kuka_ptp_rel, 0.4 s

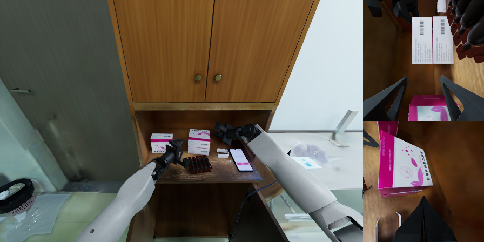R joints -41 -30 32 79 9 -15 48, 798 -138 100, 62 58 -53, 77 -31 55, 0. L joints 24 29 -34 -90 -53 -6 5, 733 63 76, 81 -59 0, 0 0 -100, 73. Torso joints -485. Base. Camera 151 62 582, 86 0 -51, 0 -100 0

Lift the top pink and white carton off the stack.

R: PTP_REL {A1 0.63, A2 2.03, A3 1.26, A4 -0.88, A5 1.04, A6 -0.31, A7 -1.63}
L: PTP_REL {A1 2.96, A2 -0.98, A3 -0.75, A4 3.80, A5 0.94, A6 -4.14, A7 -0.96}
L: GRIP(74.0)
